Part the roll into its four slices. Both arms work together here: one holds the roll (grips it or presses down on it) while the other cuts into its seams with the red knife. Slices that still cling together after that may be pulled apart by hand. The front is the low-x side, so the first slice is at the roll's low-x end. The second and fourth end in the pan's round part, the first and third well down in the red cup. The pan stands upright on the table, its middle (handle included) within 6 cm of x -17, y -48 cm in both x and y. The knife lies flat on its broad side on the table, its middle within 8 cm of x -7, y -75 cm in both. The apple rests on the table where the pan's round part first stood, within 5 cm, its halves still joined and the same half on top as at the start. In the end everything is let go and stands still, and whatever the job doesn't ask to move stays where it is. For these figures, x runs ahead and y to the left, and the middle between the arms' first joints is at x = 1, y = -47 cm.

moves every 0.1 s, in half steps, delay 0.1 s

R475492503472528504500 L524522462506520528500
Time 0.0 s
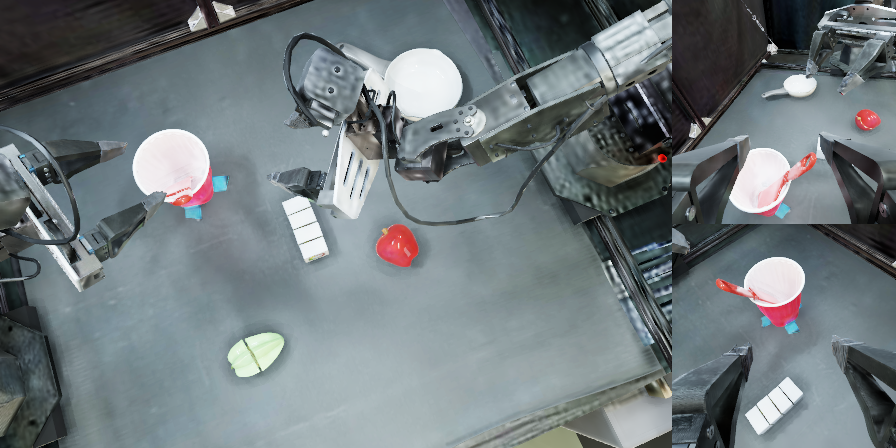C577 R485633299417554517526509596061 L451626291573534560438493579061

R449486503445556507500 L548544427511540557500
R432478502429576514500 L561550400515558573500
R430478497426580517500 L557546398518562577500
R436484493426580517500 L542542403517560574500
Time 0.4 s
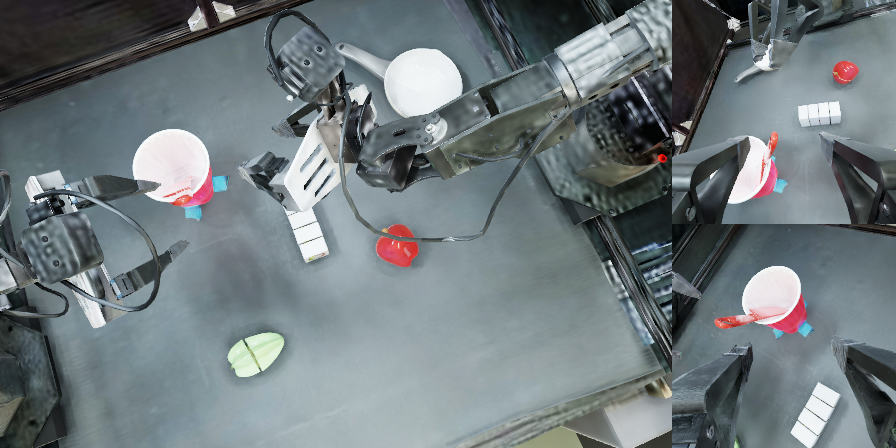C577 R478634299423558527554538575061 L458635279570555545466470589061

R440488488426580517500 L535540406518558572500
R445494481427580515500 L523534412520560571500
R449500477427580513500 L517532416520562571500
R454506470427582513500 L512528423520562573500
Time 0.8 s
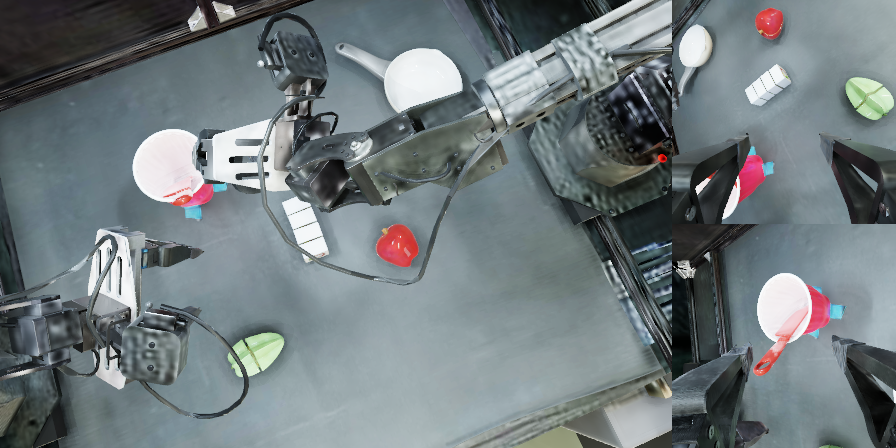C577 R468635298434567535574565516061 L463644262551581529520456588061

R458510465428582511500 L507528425520560573500
R467514460433578509500 L504524428518560572500
R470512457439574507500 L501522431517558574500
R479504463452558506500 L501516440515552569500
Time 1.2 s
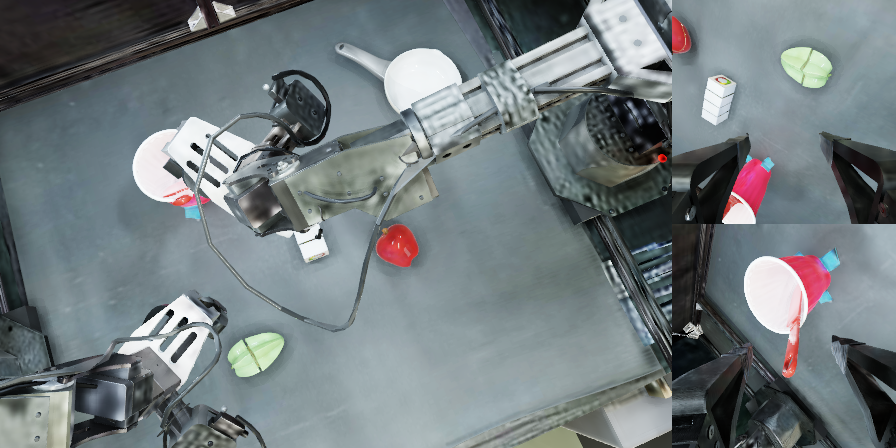C577 R461641291451581533560559445061 L463652247515596525575473561061

R484498472464542504500 L500514444513548564500
R489488480481522505500 L500508459510536550500
R492484492492510503500 L500502470507526535500
R493478497496504505500 L504494484504514517500
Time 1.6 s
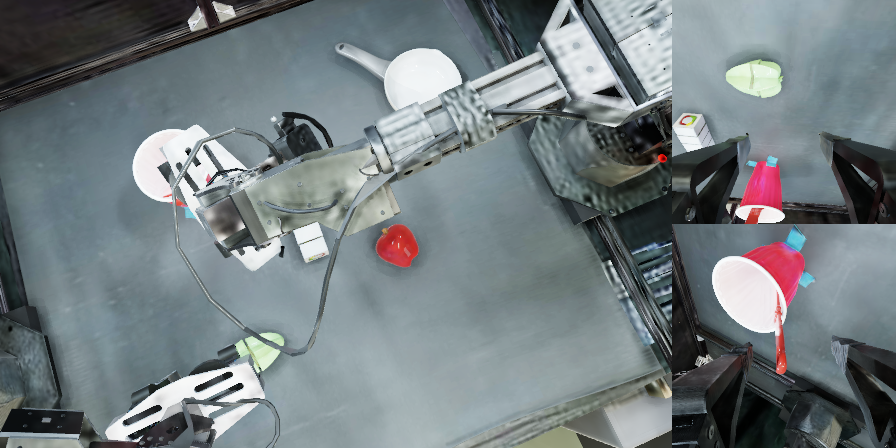C577 R460643288457585529548549428061 L462657239488595530592499538061

R494478498 L505490493502504505500
R494478498 L505488498
R494478498 L505488498
R494478498 L504486500
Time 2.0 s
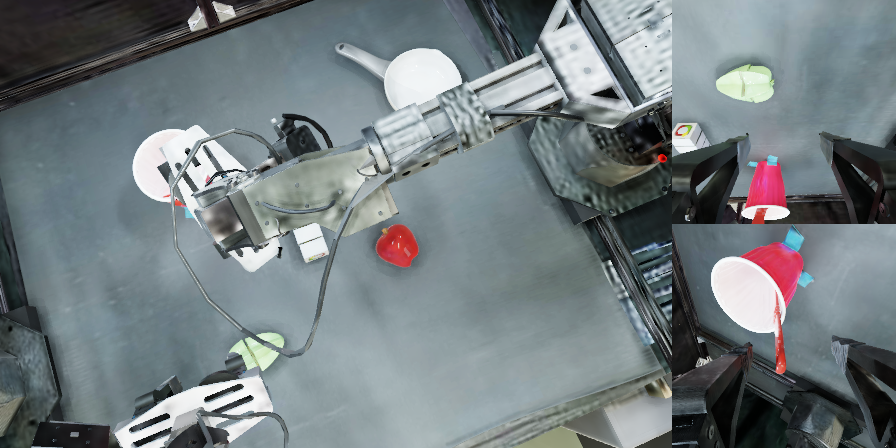C577 R460643288457585529548549427061 L462657239485594531593503536061

R494478498 L505486498
R494478498 L505486498
R494478498 L507486499
R494478498 L505486498
R494478498 L504488500
R494478498 L504488500
R494478498 L504486500
R494478498 L504486500
R479496509498502504488 L503488499
R466516519500506500488 L504486500
R459526526500506500493 L504486500
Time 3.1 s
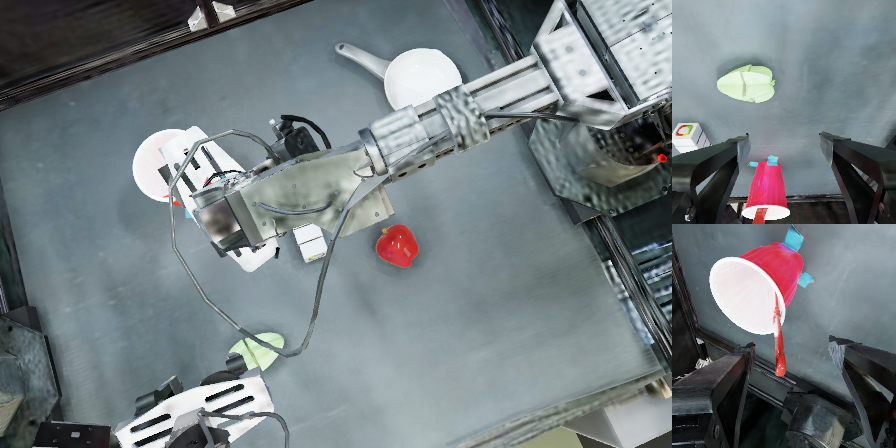C577 R459645288458586530548549427054 L462657239485594531593503536061

R459526526 L505486498
R469518517 L504486500
R474512511 L504488500
R482496506 L504486500
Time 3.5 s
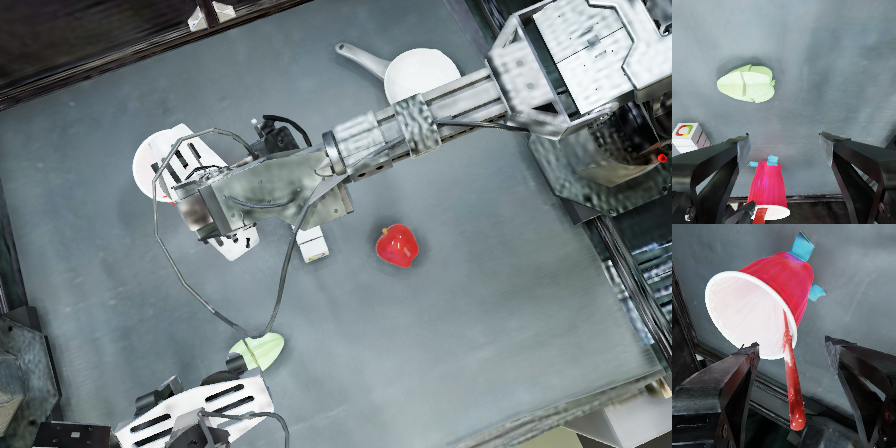C577 R454654293461586531546548426050 L462657239485594531593503536061

R487484501 L504486500
R491476496 L505486498
R491474496 L505486498
R491474496500500506460 L504488500
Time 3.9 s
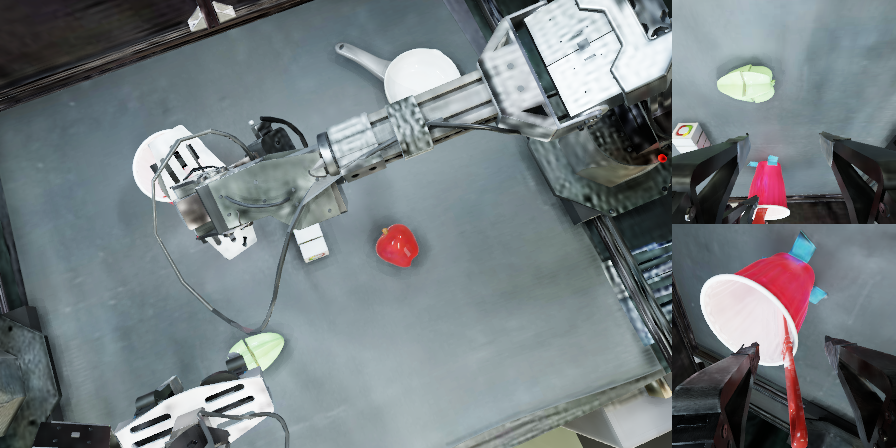C577 R453655294461586531546548426050 L462657239485594531593503536061

R493474497500500506460 L504488500
R492474499500500504464 L504486500
R493474497498498506484 L503488499
R493476495498498506492 L504486500
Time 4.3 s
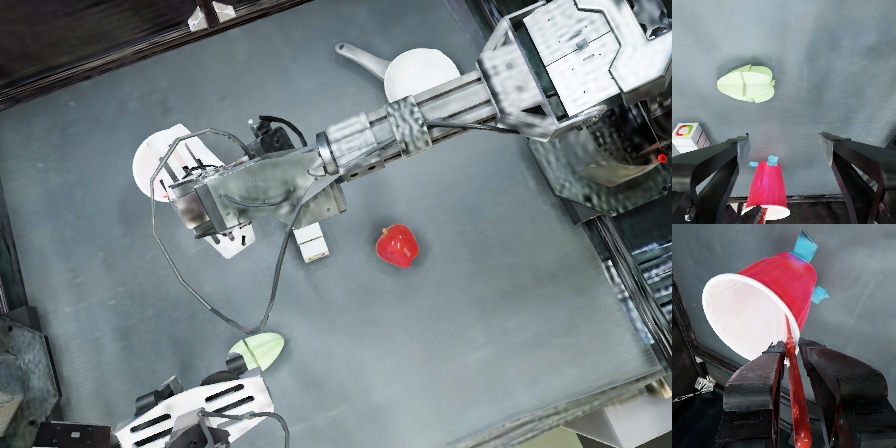C577 R453655294461586531546548425009 L462657239485594531593503536061

R493476495500498504492 L504486500
R494476493500498504492 L503488497
R493476495 L504486500
R492474494500498506492 L504486500
R492474494500498506492 L504488500
R493474495 L504488500
R493474495 L503488499
R493476495 L503488499
R493476495 L504486500
R493476497 L504486500
R493476495 L504486500
R493476495498498504540 L504486500
R493476495498498504540 L504486500
R506452485498498504540 L504488500
R520430478500500504524 L503488499
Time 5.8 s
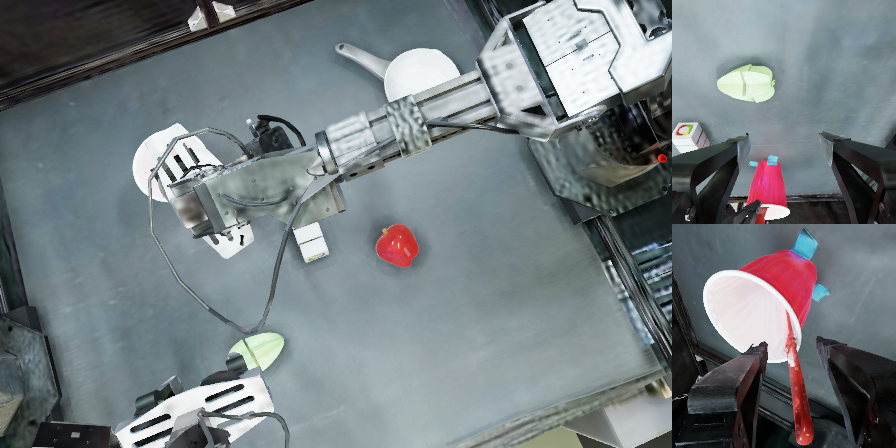C577 R452655294461586531546548425044 L462657239485594531593503536061

R528404468500498506511 L503488497
R531386461498498510500 L503488499
R521412470497498507500 L504488500
R510438482497498507500 L504488500
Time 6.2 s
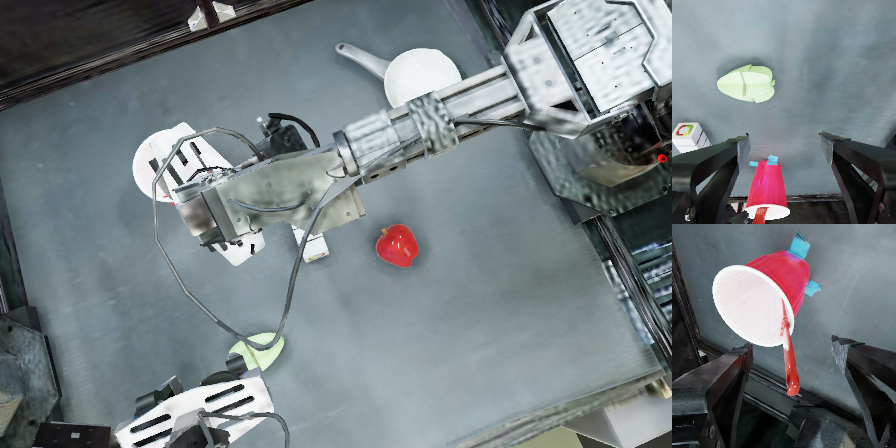C577 R457646290461587532547548426061 L462657239485594531593503536061

R501458492497498507500 L504488500
R499460493497498507500 L503490499
R498462495497498507500 L503490499
R499464493498498506500 L503490499
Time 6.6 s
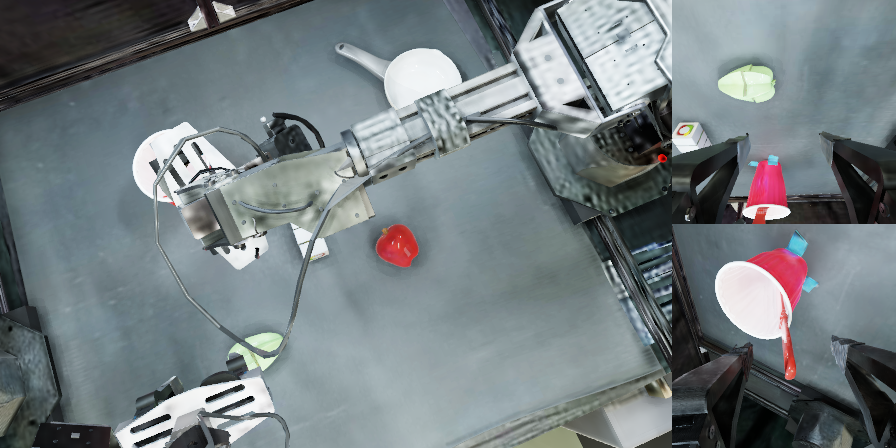C577 R458644289461587532547548426061 L462657239485594531593502536061

R498462495497498507500 L503488499
R499464493497498507500 L503490499
R498464495497498507500 L503490499
R499466497498500506500 L503490499
R500466496498500506500 L503490499
R500464496498498506500 L503488499
R498464495497498507500 L502490501
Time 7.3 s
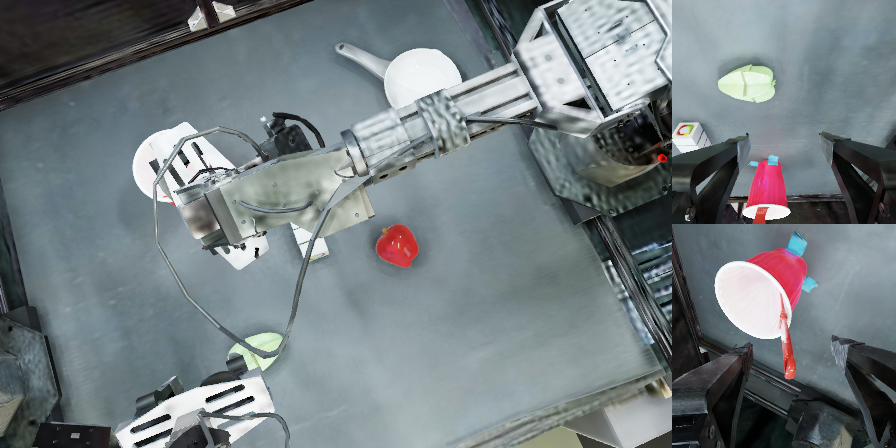C577 R458644289462587532547548426061 L462657239485594531593502536061

R498464495499498508500 L502490501
R488484502499498508488 L503490499
R476506510498498510488 L502490501
R473524517497500507493 L502490501
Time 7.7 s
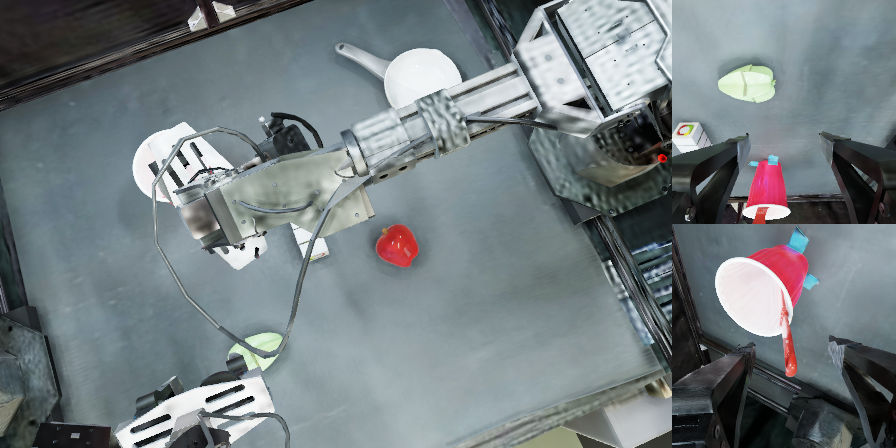C577 R457644289459586531547549426053 L462657239485594531593502536061

R473540523 L502488501
R480536522 L503488499
R482528516 L503490499
R492512510 L503490499
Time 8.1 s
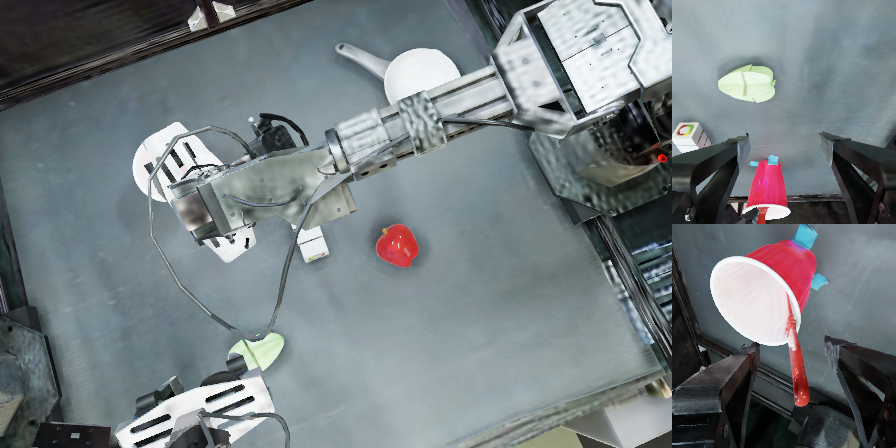C577 R453650292458586530546549426050 L462657239485594531593502536061

R495502507 L503490499
R499496502 L503490499
R499494502 L502490501
R500494500499500502460 L502490501
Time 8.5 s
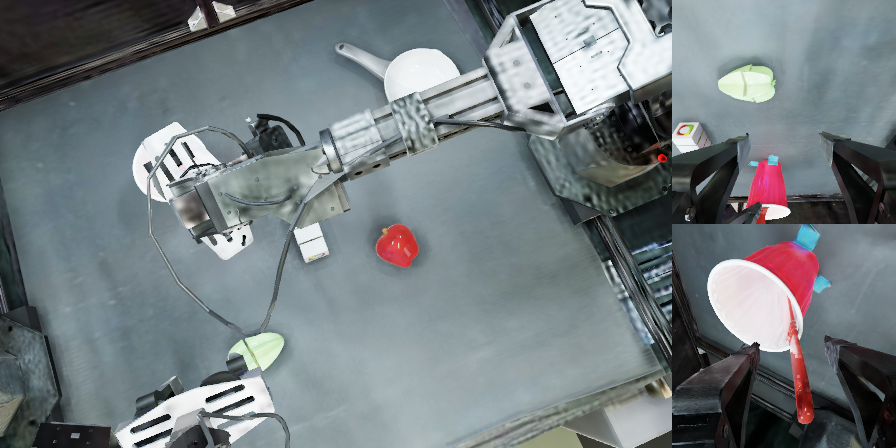C577 R452652293458586530546549426050 L462657239485594531593502536061

R500494500501500503460 L502490501
R502494501501500503465 L502490501
R501492503499500502484 L503488499
R502492501 L502488501
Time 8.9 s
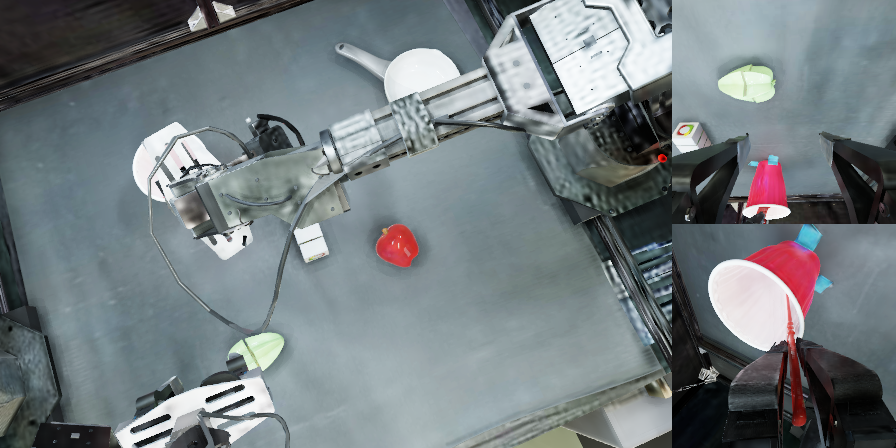C577 R452652293457585530545549426005 L462657239485594531593502536061

R502494501 L502490501
R503494499 L503490499
R503494499 L502490501
R503492499 L503490499
R503494499 L502490501
R503492499 L502490501
R503494499 L502490501
R501492498 L502490501
R503492499 L502490501
R503494499 L503490499
R501492498 L503490499
R503492499 L500490500
R503492499 L502490501
R501492498 L503490499
R500476504493498497497 L503490499
R502464512484494491497 L501490498
R503442514480490490497 L503490499
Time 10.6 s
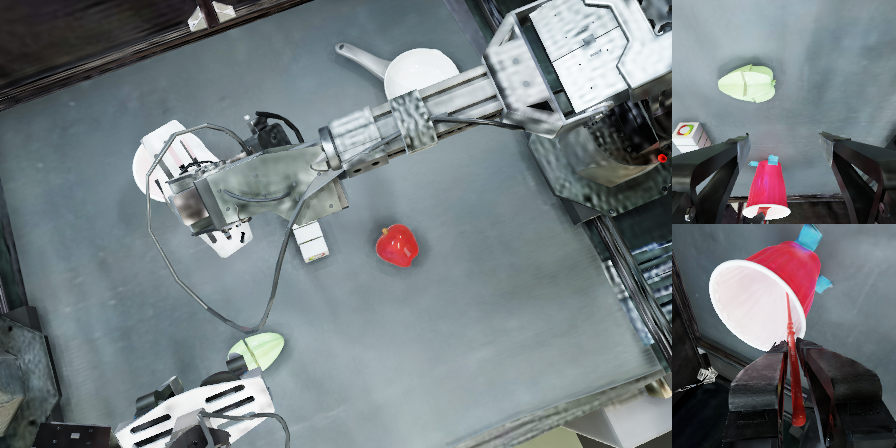C577 R452652293459587528548547426005 L462657239485594531593502536061

R502426516478490491497 L503490499
R504412510484488498497 L503490499
R507400505487486505497 L502490501
R512394496495484513497 L502490501
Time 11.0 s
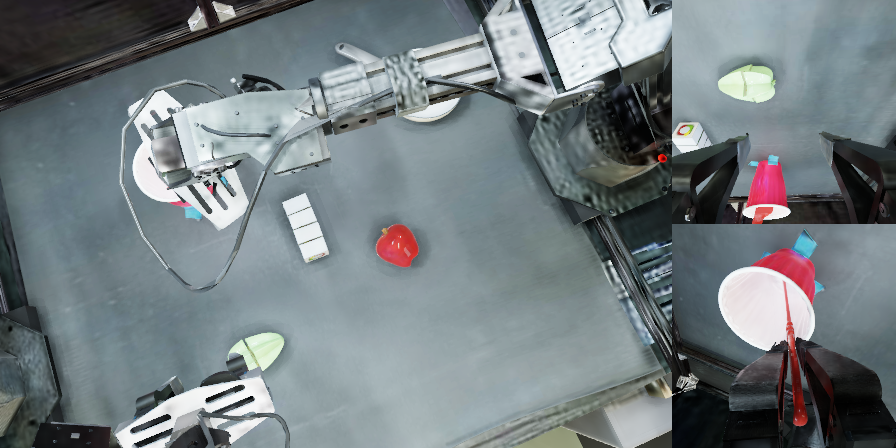C577 R453645296465592516557535426004 L462657239485594531593502536061

R517394490500482515497 L502490501
R521398485504480517497 L500490500
R527404483506478518497 L502490501
R528406475507476520497 L528496537
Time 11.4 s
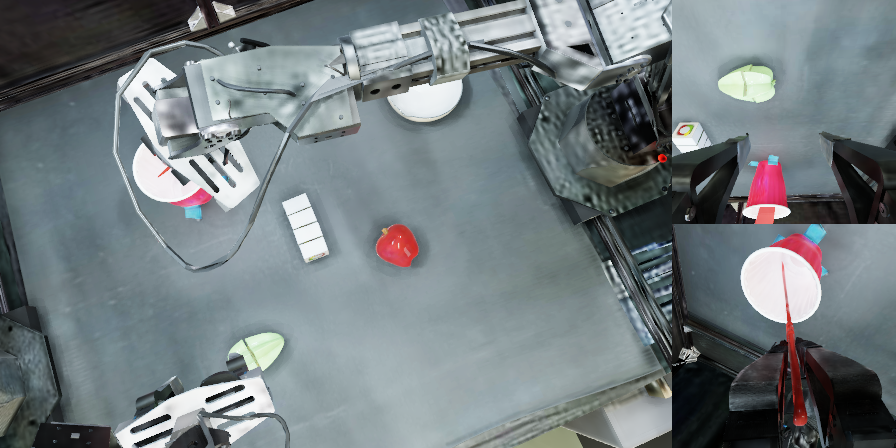C577 R455634296459590514562539432004 L462657239485594531593502536061

R528404468506476522497 L552504573
R540426476518444514497 L568510602
R550448488528414505497 L572510612
R559468499533400503497 L573510610
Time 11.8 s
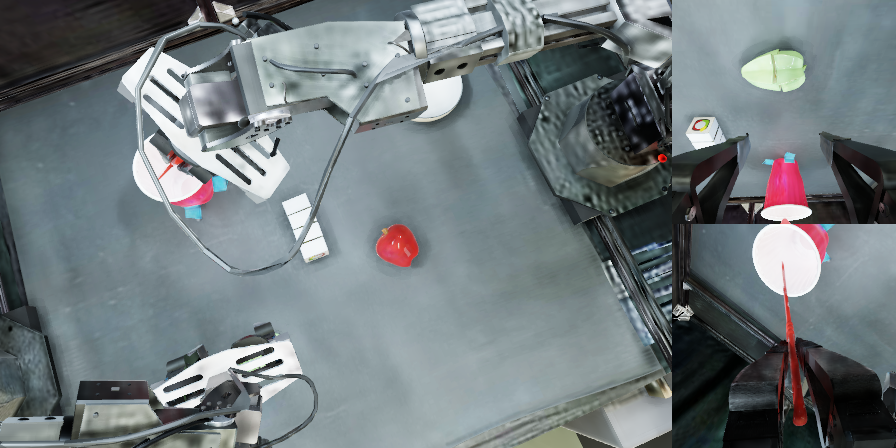C577 R461623292449586509574549454004 L470659250486594531594503535061

R561476510534402506497 L574508609
R564484513536402508497 L574510609
R569492511537402511497 L573510610
R573502511540404514497 L560518601
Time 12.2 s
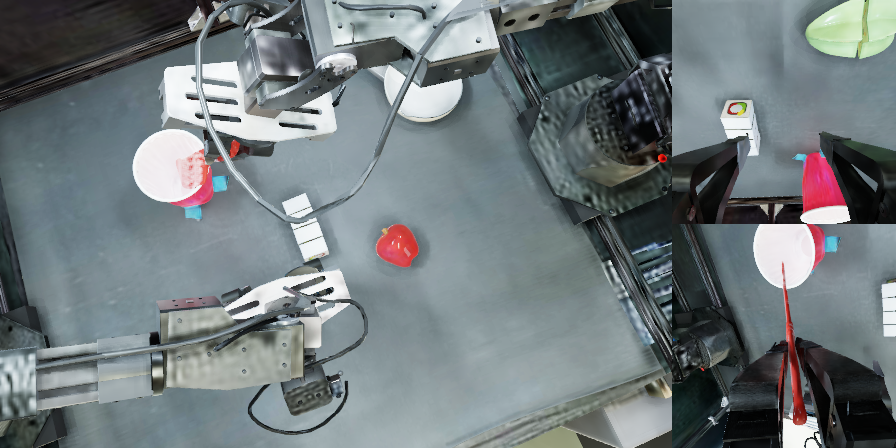C577 R471622293447585496582553521004 L483663268485594531594503535061

R576508514541404517497 L550524592
R582518517542406519497 L530528564
R583526519543408522497 L515528543
R588540522544410525497 L508508523
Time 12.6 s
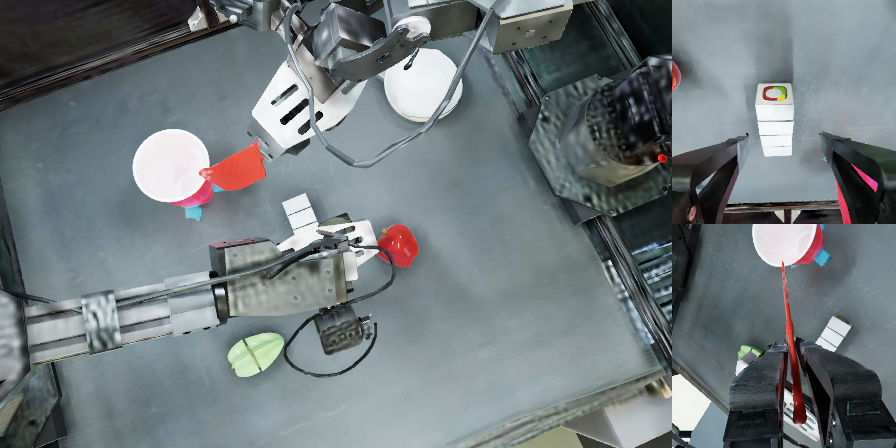C577 R485627296445582486545543578004 L490671281485594531593503536061

R593548521546410525497 L506494511
R594556524545418523497 L503484508
R594562524545424523497 L503482508
R575554518534444518497 L501482507
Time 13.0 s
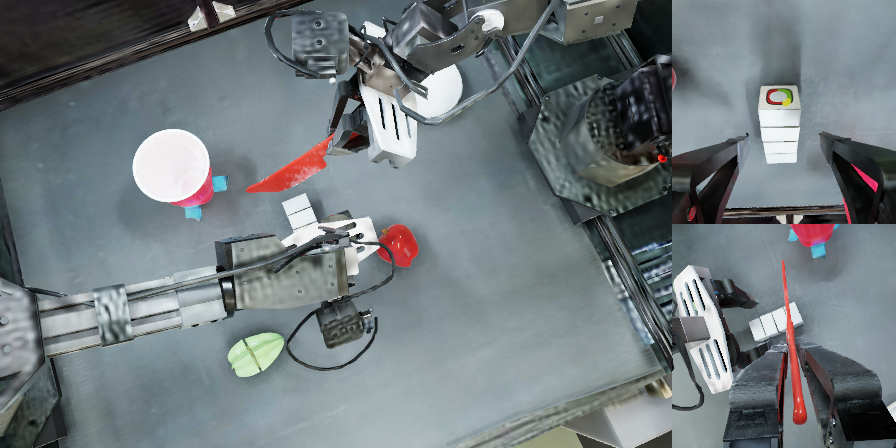C577 R502636300444580480487516598004 L491673283485594531593503536061

R557544513522460514497 L501482507
R530524506510480506497 L501482507
R514510504 L501484507
R504502500 L501482507
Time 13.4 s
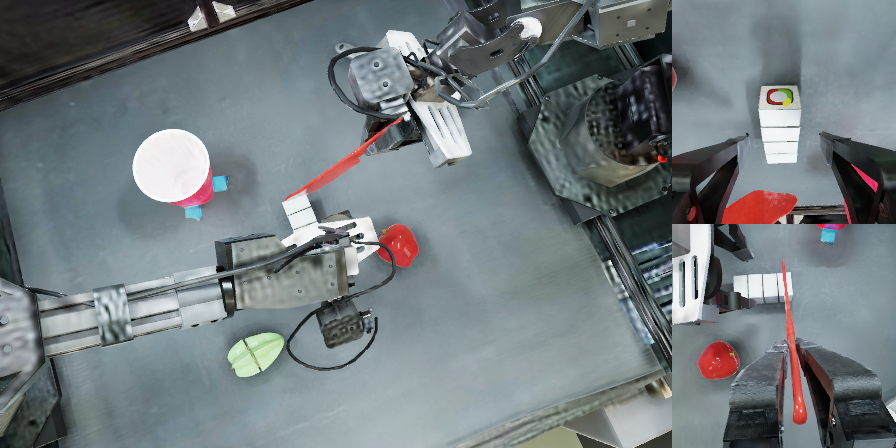C577 R511643303443579478463499593004 L491673283485594531593503536061

L502484505
L502484505
L503484503
L503484503
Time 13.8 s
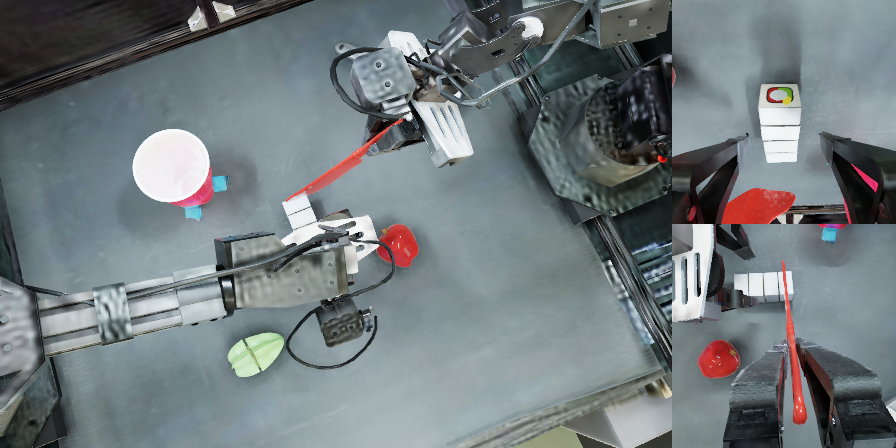C577 R511643303443579478463500593004 L490673283485594531593503536061

L503484503
L503484503
L503484503
L503484503
L503484503
L503484503
L497510507502496496500
L489534511501492498500
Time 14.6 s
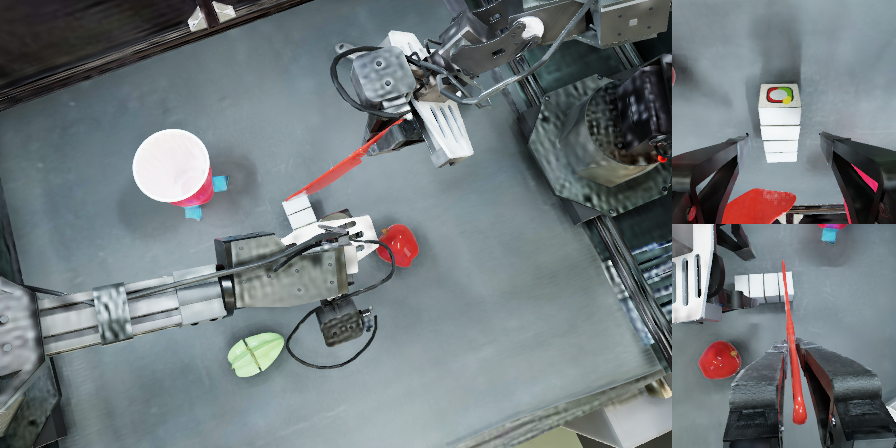C577 R511643303443579478464500593004 L491673283486594531593502536061

R498508499 L488546514501492498500
R498516499 L484556513
R499520497503498499497 L488542508
R501526498 L488528502
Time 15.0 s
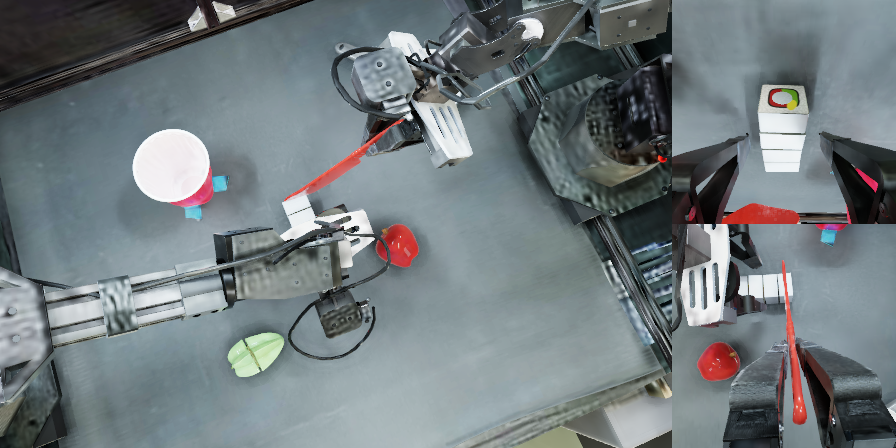C577 R511644303442578478464500593004 L490678286487594531592500539061

R499528497503496497497 L492518499
R500530496502496496497 L490516498
R500520494 L490516498
R500512494 L493514497
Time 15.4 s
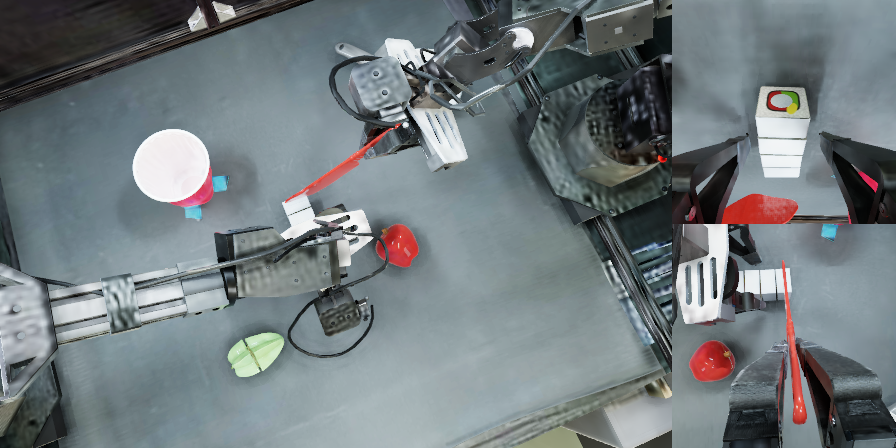C577 R510647303443579478463499593004 L490679286487594531592500539061

R502508496 L492514499498498504464
R502508494 L491514496498500504464
R502508494 L494512498499500502477
R502508496 L496512498499500502489
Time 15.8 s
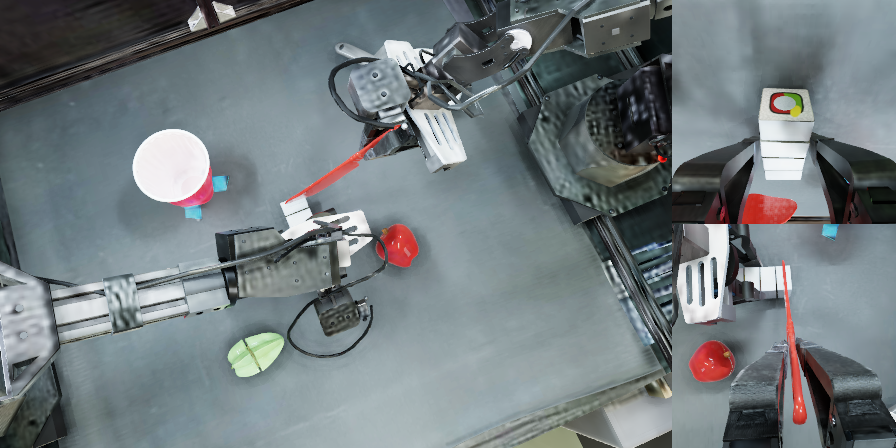C577 R510648303443579478463499593004 L489680286487594531592500539037

R502508494 L494514498499498502489
R502508496 L495518496499498502489
R500506496 L494518498
R502508494 L495518496
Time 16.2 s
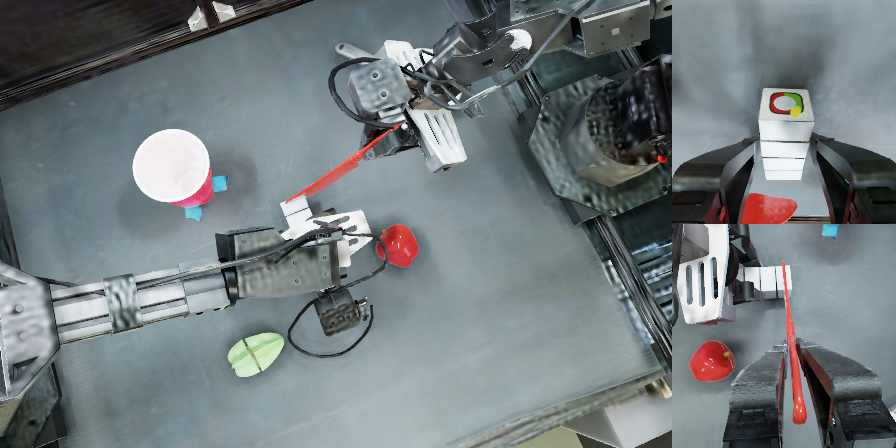C577 R510648303443579478463499593004 L489680286487594531592500539037

R502508494 L494518498
R502508496 L494518498
R502506494 L494518498
R502506494 L493518497
R502506496 L494518498
R502508494 L494518498
R502506494 L494518498
R502506496 L494518498
R502508496 L494518498
R502506494 L495518496
R502506494 L493518497
R502506494 L494518498
R500506496 L494518498
R502508494 L495518496
R502506496 L494518498
R502504496 L496516498
R502504494 L496514498
R502504496 L494516498
R502504496 L494518498
R502504494 L494518498
R502504496 L494516498
R502504496 L494518498
R502504494 L494516498
R502504496 L494518498
R500502496 L494516498
R502504496 L494516498
R502504496 L494518498
R502504496 L494516498
R494510493501496498497 L496518498
R489516491501494498497 L499518497
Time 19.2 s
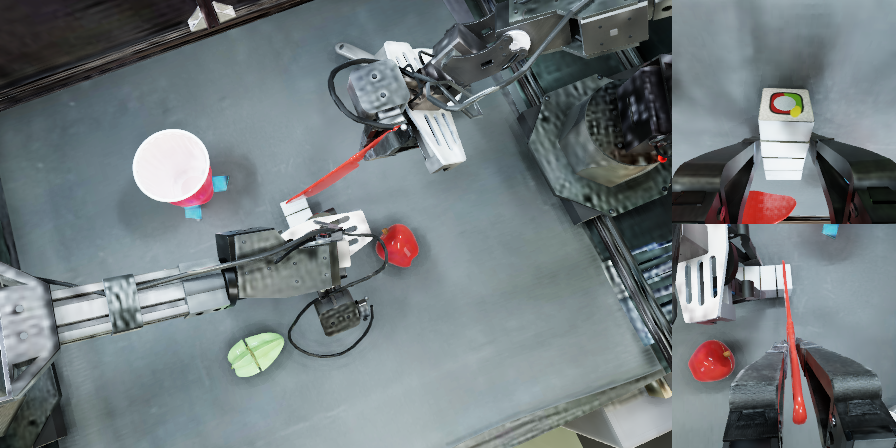C577 R510649303443579478463499593004 L489680286487594532592500539037

R485516489 L499516497
R482510490 L499516497
R488504488 L499518497
R494500484 L498518499
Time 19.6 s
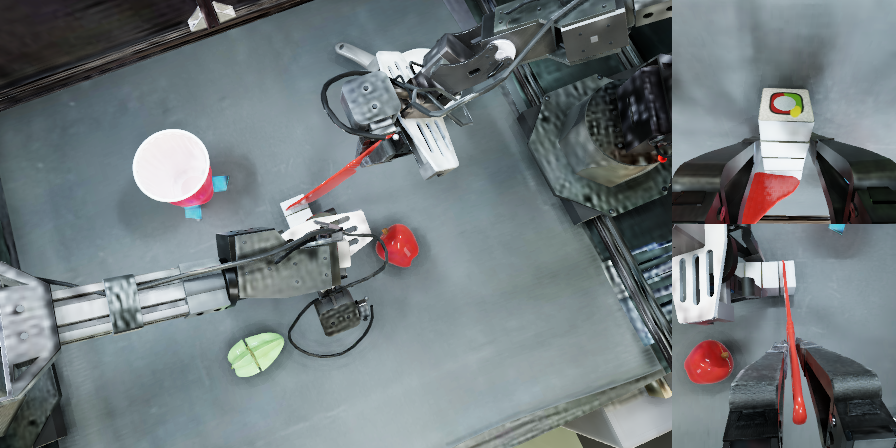C577 R509652302445580478461499592004 L489680286487594532592500539037

R497500481 L498516499
R500500480 L499516497
R501500483 L498516499
R502502484 L498516499
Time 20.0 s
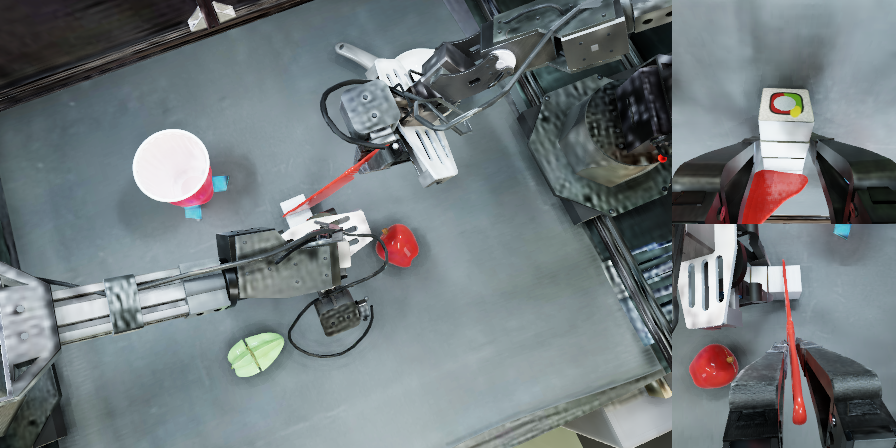C577 R509652299444580477461499592004 L489680286487594532592500539037

R503502488 L498516499
R503504493 L498516499
R500504500 L498516499
R498506506 L498516499
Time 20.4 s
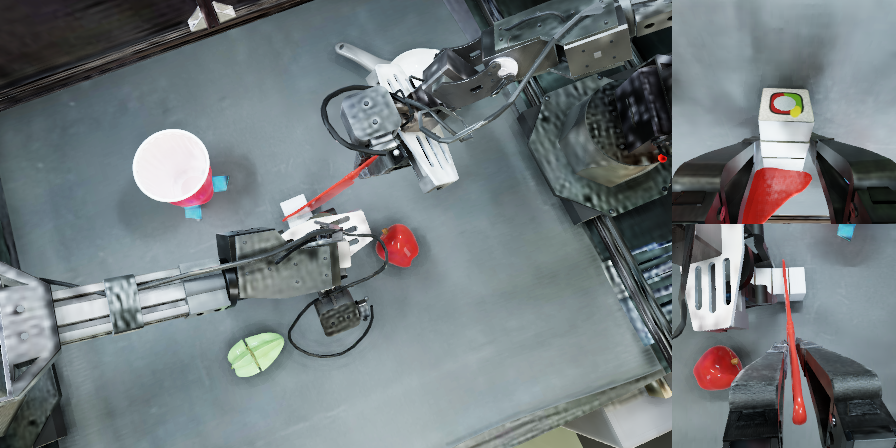C577 R509652298444580477461499592004 L489680286487594532592500539037

R494506508 L498518499
R492506514 L498516499
R491508516 L498516499
R490508520 L499516497
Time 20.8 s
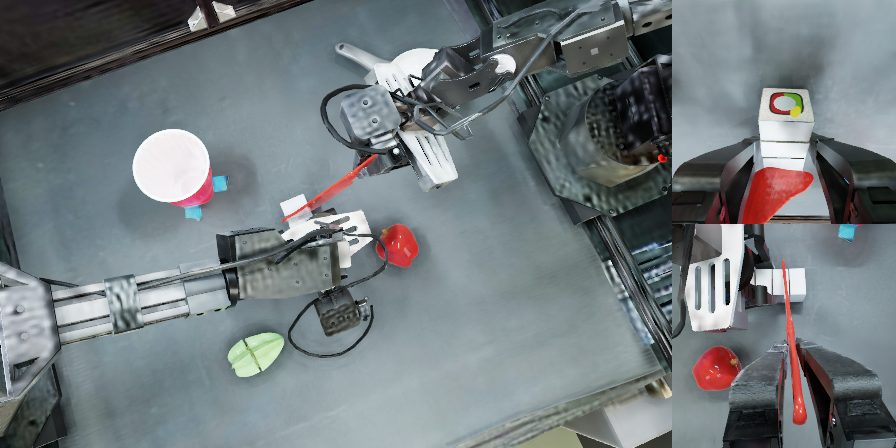C577 R508652299444579476460499591004 L489680286487594532592500539037

R489508515 L498518499
R490506509 L499516497
R491502505 L499516497
R490496502 L498516499
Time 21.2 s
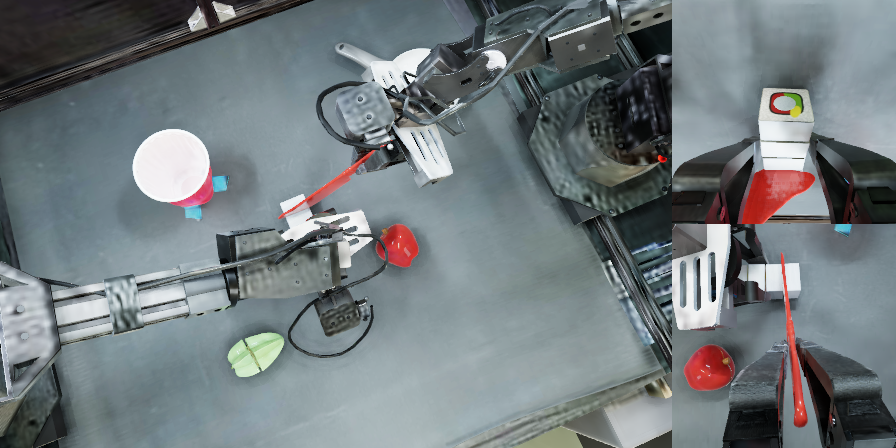C577 R508654301445580477460499592004 L489680286487594532592500539037

R490496502 L498516499
R492496503 L498516499
R490496504 L498518499
R492496503 L498516499
R492496503 L498516499
R490496502 L498516499
R490494502 L499516497
R490494504 L498516499
R492496503 L498516499
R492496503 L498516499
R492496503 L498516499
R490494504 L498516499
R492496503 L498516499
R485500500504502495497 L498516499
R476502496507500488497 L498516499
R474510496508500490497 L498516499
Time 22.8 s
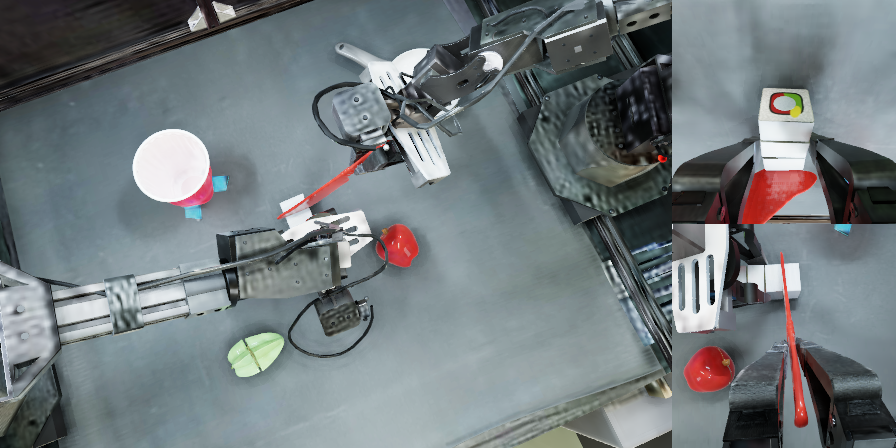C577 R507654300446581478461500592004 L489680286486594532592500539037

R474514496506500496497 L498516499
R476518495 L498516499
R474516494 L498516499
R477506497 L498518499
